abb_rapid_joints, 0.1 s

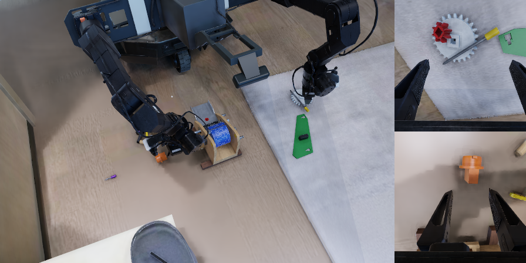R joints 31 97 -63 -2 -44 104, 261 -230 98, -12 -30 -95, -99 -4 14, 44. L joints 3 89 -43 -22 16 -57, 253 394 122, -8 32 -95, 82 -51 -24, 92. Camera 806 -337 1129, -47 20 -86, 39 92 0
T_ROB_R: MoveAbsJ [30.9,96.8,-63.0,-1.5,-44.3,104.0], vmax, fine, tool0;
T_ROB_R: g_MoveTo 44.0;
T_ROB_L: MoveAbsJ [2.5,88.6,-43.1,-22.0,15.7,-57.1], vmax, fine, tool0;
T_ROB_L: g_MoveTo 91.7;

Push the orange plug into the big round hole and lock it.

T_ROB_R: MoveAbsJ [33.4,103.8,-61.7,-11.6,-53.8,108.3], vmax, fine, tool0;
T_ROB_R: g_MoveTo 44.3;
T_ROB_L: g_MoveTo 93.0;
